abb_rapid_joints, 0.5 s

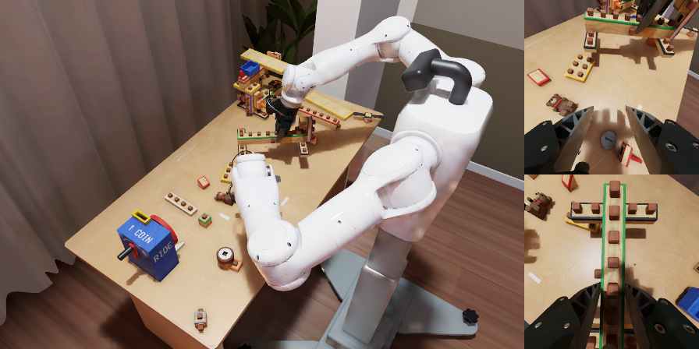R joints 1 -49 -23 -86 103 53 -10, 502 -142 105, 21 16 -96, 62 -79 1, 31. L joints 35 -29 -12 -107 -67 41 -9, 423 100 102, 30 -52 -80, -80 -59 9, 49. Camera -79 816 1036, 39 -58 -71, -83 -56 0
T_ROB_R: MoveAbsJ [1.4,-49.3,-22.8,-85.9,102.5,52.6,-10.2], vmax, fine, tool0;
T_ROB_R: g_MoveTo 31.2;
T_ROB_L: MoveAbsJ [34.5,-29.2,-11.8,-107.2,-66.6,40.9,-9.1], vmax, fine, tool0;
T_ROB_L: g_MoveTo 48.5;

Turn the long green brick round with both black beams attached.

T_ROB_R: MoveAbsJ [-2.9,-53.2,-23.5,-83.3,127.0,40.7,-34.4], vmax, fine, tool0;
T_ROB_R: g_MoveTo 0.0;
T_ROB_L: g_MoveTo 49.0;
